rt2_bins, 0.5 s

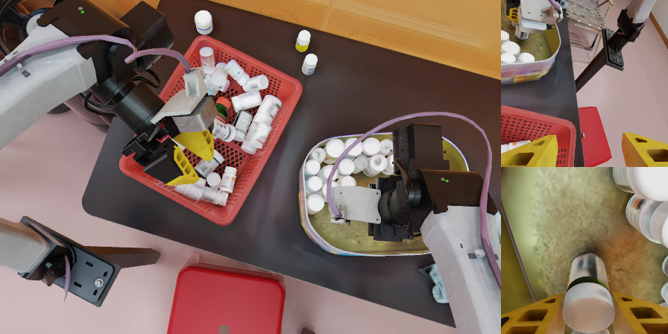R 324 -167 69, 0 1 -100, 93 38 1, 29. L 242 123 218, -25 -86 -45, -86 -3 52, 44. Camera 164 8 768, 19 8 -98, 44 -90 1

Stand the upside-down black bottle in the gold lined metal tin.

0 128 128 128 127 128 128 192 128 128 128 128 128 128 136
